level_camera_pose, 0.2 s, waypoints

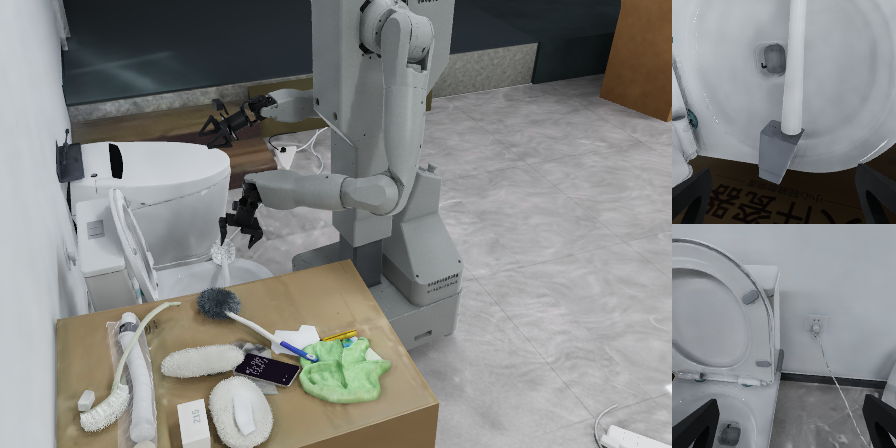R -427 984 1930, -84 34 -43, -45 0 89, 89. L -320 1232 1688, -32 94 -8, 91 33 24, 89. Base. Head 9 58. Camera 1814, 0 56 83, 100 0 0
R393746732416534457455500589089 L420808672468594492591533524089 B500500500 E500500

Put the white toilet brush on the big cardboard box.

L417815673473596494593528522089
